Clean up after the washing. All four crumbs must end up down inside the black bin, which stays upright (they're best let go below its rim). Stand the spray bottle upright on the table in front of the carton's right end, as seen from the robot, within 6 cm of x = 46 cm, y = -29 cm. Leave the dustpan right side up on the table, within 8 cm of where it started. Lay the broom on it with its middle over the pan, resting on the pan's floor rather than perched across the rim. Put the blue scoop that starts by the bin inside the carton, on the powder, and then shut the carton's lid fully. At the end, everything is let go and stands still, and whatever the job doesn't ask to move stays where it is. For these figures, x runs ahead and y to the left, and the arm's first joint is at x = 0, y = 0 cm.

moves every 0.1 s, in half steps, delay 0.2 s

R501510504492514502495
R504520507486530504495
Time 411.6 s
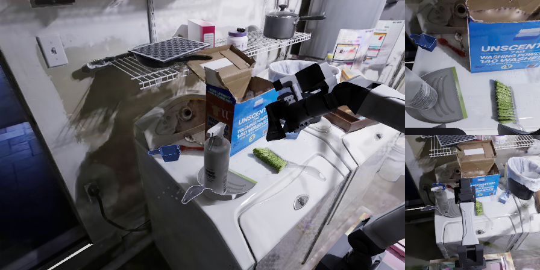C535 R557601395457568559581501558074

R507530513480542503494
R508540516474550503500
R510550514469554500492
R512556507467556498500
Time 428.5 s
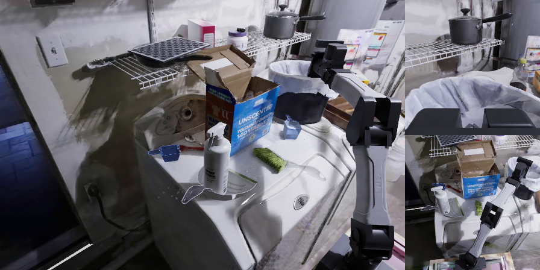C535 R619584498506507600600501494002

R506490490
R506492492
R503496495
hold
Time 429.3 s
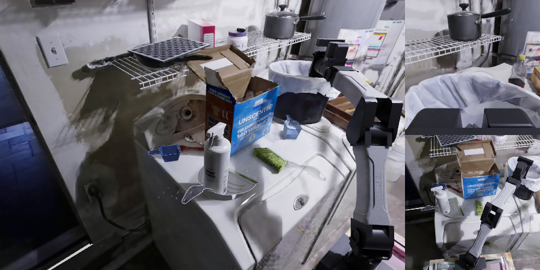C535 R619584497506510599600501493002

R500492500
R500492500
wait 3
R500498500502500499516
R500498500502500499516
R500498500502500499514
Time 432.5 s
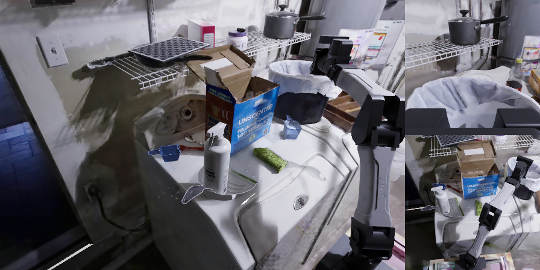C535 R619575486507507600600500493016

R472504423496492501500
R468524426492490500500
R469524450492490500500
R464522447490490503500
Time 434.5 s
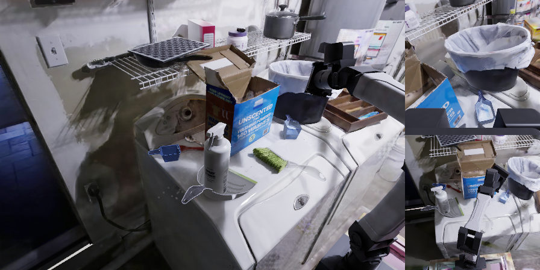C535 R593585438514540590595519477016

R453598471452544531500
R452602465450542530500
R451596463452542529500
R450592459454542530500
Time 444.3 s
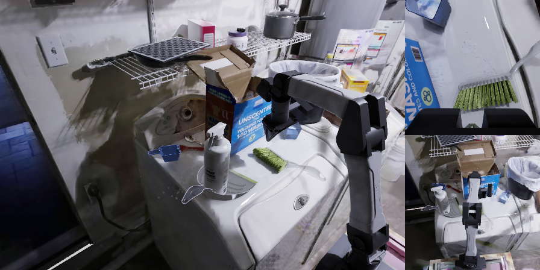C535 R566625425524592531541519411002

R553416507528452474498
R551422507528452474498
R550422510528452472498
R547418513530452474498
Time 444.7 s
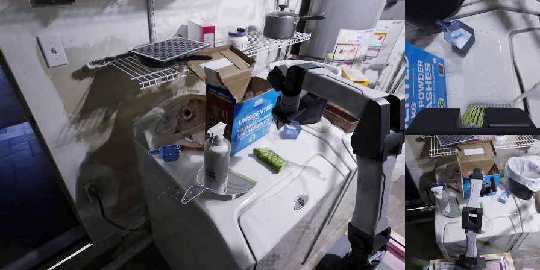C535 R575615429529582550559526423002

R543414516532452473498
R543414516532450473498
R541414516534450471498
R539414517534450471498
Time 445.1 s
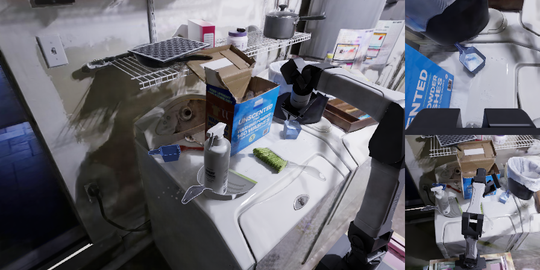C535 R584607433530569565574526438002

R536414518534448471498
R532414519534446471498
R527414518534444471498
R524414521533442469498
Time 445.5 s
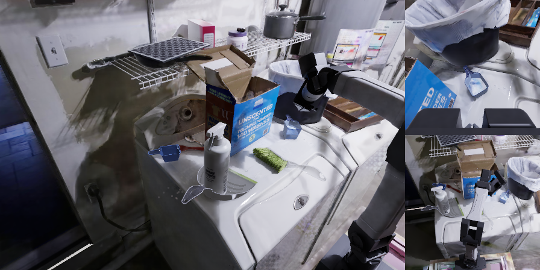C535 R595598438529554579586522453002

R519414524533442469498
R519412532535440468498
R518412539537440468498
R514416546535446468498
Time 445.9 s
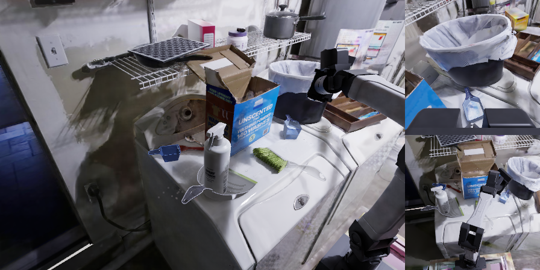C535 R604589444523538589594515470002

R506422554534450471498
R497432561530454474498
R492446574525460477498
R491450579522466482498
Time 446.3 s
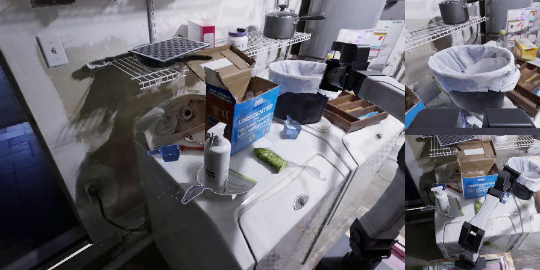C535 R613581454514521597599507485002

R490446581523472484498
R483448554517474487498
R485450553517478487498
R488452559516482490498
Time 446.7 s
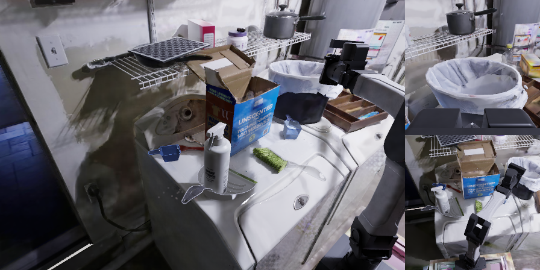C535 R616579466511514598599504489002

R493454576516484492498
R490466556510484491498
R491476554508486492498
R490476558508486492498
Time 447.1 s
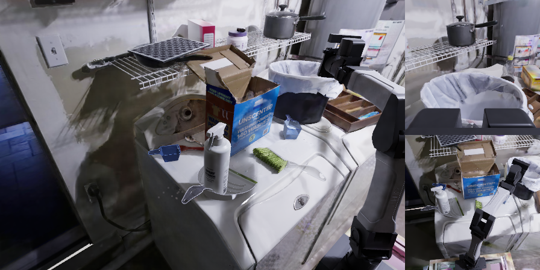C535 R619575478512507599599504488002

R494472572510488491498
R492480550506488492498
R491504537498488492498
R489516528494488491498
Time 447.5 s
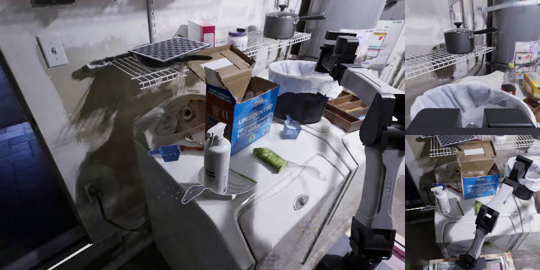C535 R620573489512502599599504488002

R487518528492488492498
R487524520490488492498
R485530512486488493498
R485532506486486493498
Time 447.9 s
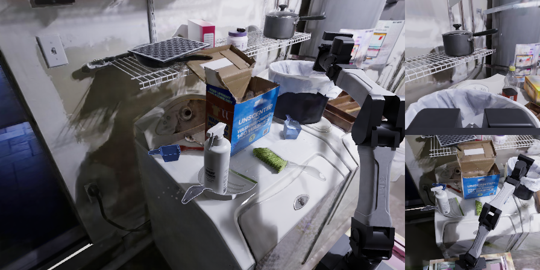C535 R621575494512501599599504488002

R485526504486486493498
R484524502488486493498
R484522502488486493498
R482524501488486493498
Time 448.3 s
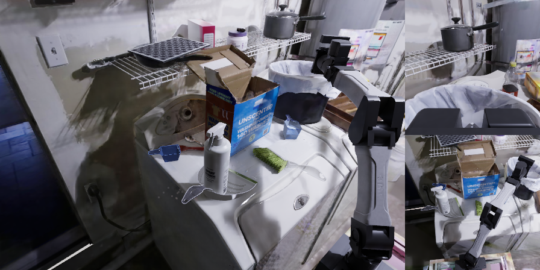C535 R622579496513504599599504487002

R482524503486486493498
R482520501488486493498
R481514497490486492498
R482512494490486492498
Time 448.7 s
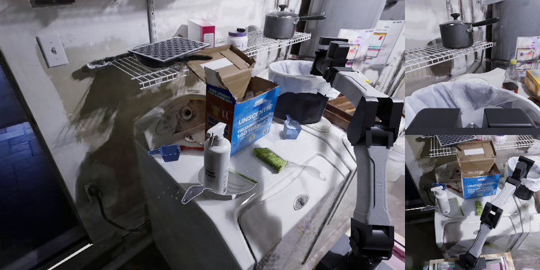C535 R622581497513505599599504487002

R482510494490486492498
R482510492490486492498
R482508492490486492498
R482508494492488494498
R483502496495488497498
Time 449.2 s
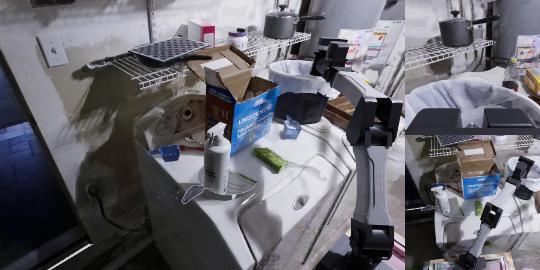C535 R622582497512508599599502488002

R485500498498492499498
R489496499
R494496500
R498496501
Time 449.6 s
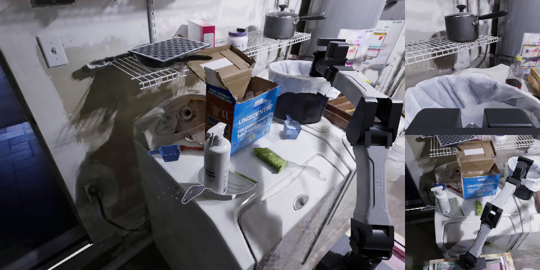C535 R620583496508510599600500492002

hold
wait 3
R500498500502500499516
R500498500502500499516
R500500500500500500514
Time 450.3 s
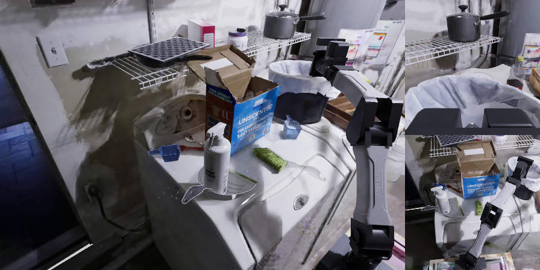C535 R620583496507510599600500493003

hold
hold
hold
hold
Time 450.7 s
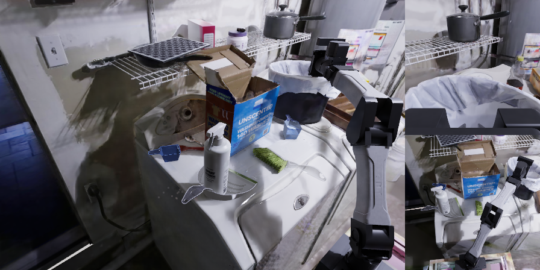C535 R620583496507510599600500493017

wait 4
R497464482508500500500
R496430462516500500500
R489428435515498500500
R483416409515496500500
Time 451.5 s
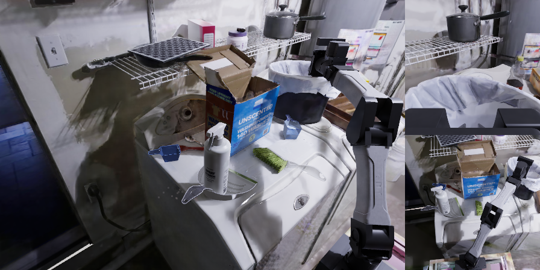C535 R620584496507511599600500493017

R478400398516496500500
R475410397515494500500
R474432399512494499500
R468462401504492499500
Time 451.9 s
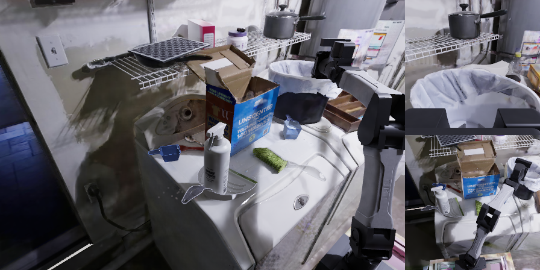C535 R618578481507510599600500493017

R471480427502492499500
R467486430500492500500
R465492422496494501500
R463496406492494502500
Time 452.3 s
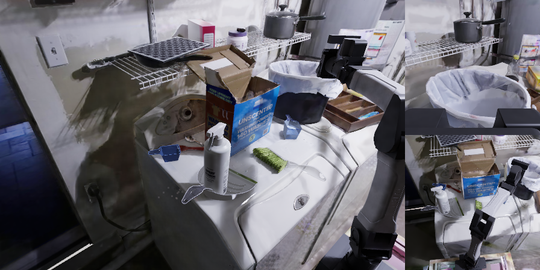C535 R616576471505511599600500495017

R467486422497496503500
R467492420493500506500
R462510419486504510500
R458534410476508512500
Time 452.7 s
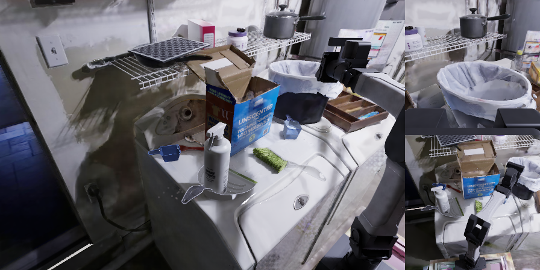C535 R610575460501513599600501499017

R470532425478510512500
R473538428477518514500
R473544426474526519500
R469548429472526520500
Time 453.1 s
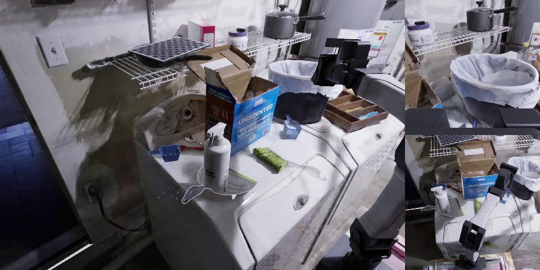C535 R604578452500521598600504499017

R465554429467530523500
R467556428465536526500
R485542442472532520500
R482534445474536519500
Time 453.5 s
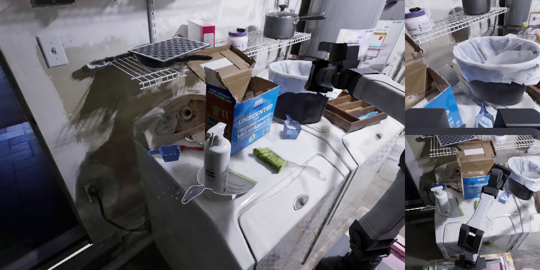C535 R594587443506538592598513488017

R479528452474540521500
R470534454471544524500
R455552454466544527500
R460570450459546527500
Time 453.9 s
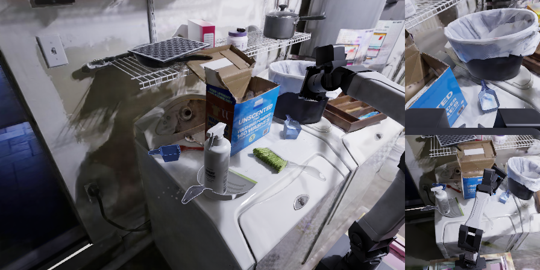C535 R588589438513547587595521475017

R464574447457548526500
R465568445459548525500
R463562445461548525500
R463558444461546525500
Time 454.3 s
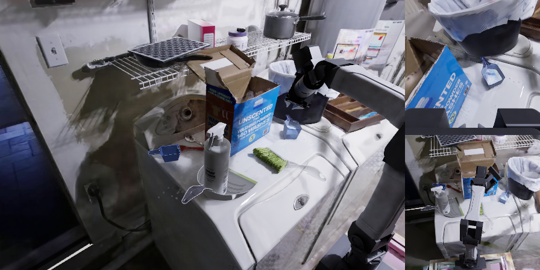C535 R578599433518565574586526456017

R461558444461546525500
R459558445461546525500
R452558442461544525500
R446556442459542527500
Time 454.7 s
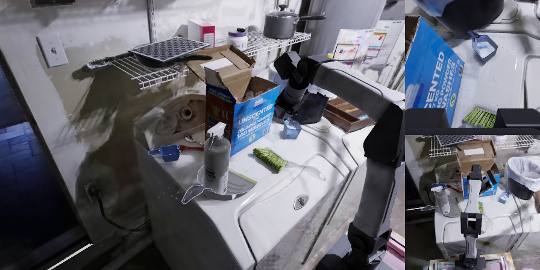C535 R571607427522579557572526436017

R443556440460542529500
R441554441460542529500
R440552443460540531500
R436550446462540530500
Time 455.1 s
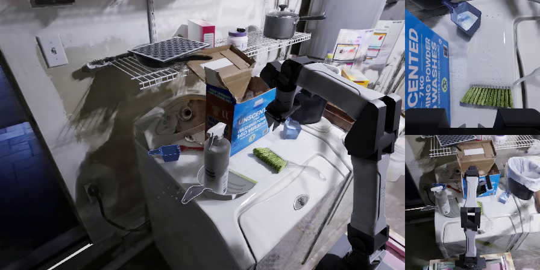C535 R562616421521590538556521420017

R433550447462540530500
R431556450462540530500
R430562452462538530500
R449552462471530522500
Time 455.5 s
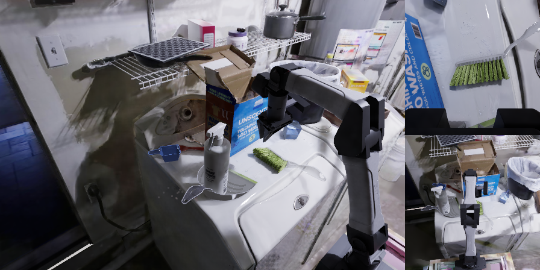C535 R553624415513597519538513409017

R457566470475526517500
R460572481481522513500
R462578487485518512500
R466558496490514511500
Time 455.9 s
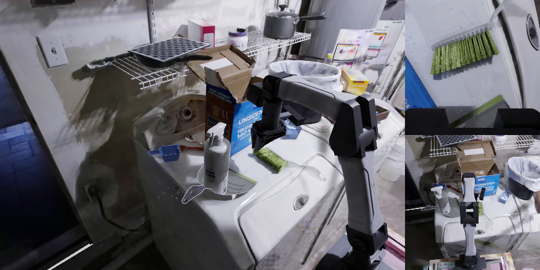C535 R548632410506600504526503403017

R472552503496510509500
R477544506500508506500
R483546505501506504500
R486542504
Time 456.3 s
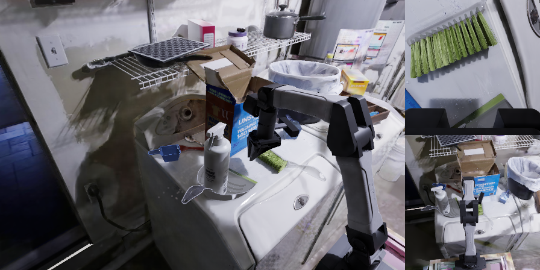C535 R545640409503600500521499402017

R486540504
R488536503
R490534501
R491534498
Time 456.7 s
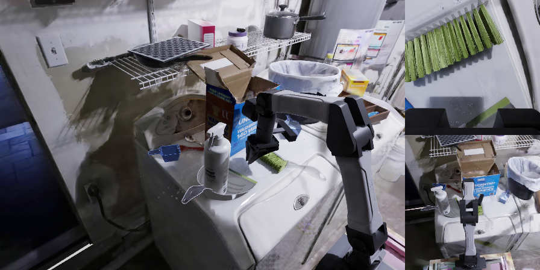C535 R544644410502600501520500402017

R491534498
R491530498
R491526496
R493520496
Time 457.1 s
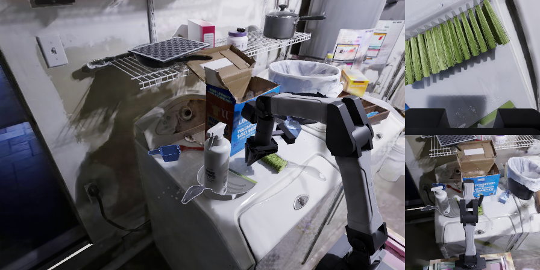C535 R544646411502600501520501402017

R492518494
R494518493
R494518493
R496516493
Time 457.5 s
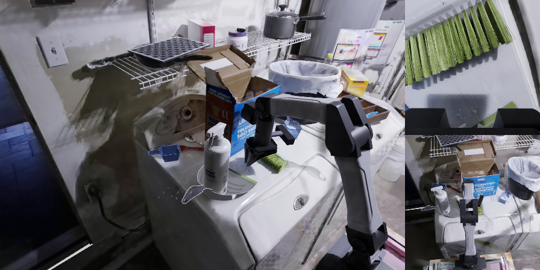C535 R544647411502600501520501402017

R497510497
hold
hold
hold
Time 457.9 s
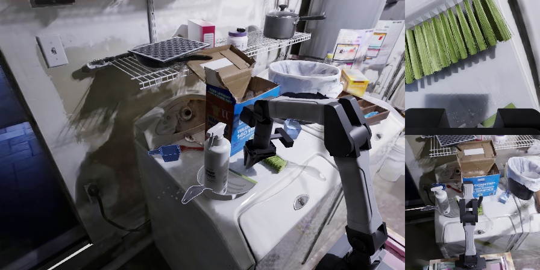C535 R543649410502600500519500402017

hold
hold
R504508499
R506516498
R506520498
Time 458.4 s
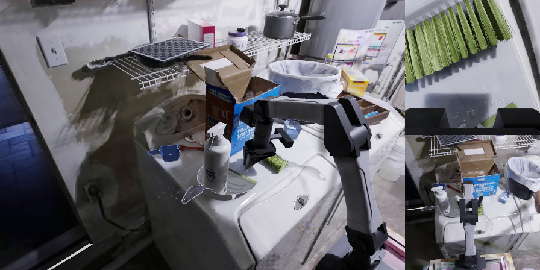C535 R543649410502600500519500402017

R506518500
R503510505
R502510508
R502510508
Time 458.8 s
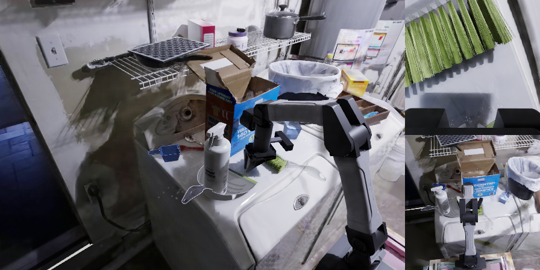C535 R544653409503600499519499402017

R502512508
R503510505
R502504506
R502502506
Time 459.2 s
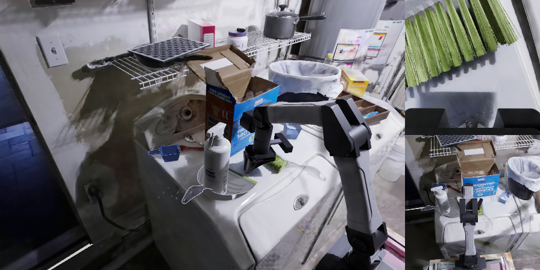C535 R544655409502600500519499402017

R502502506
R503502505
R503502505
R501502504
R499502504
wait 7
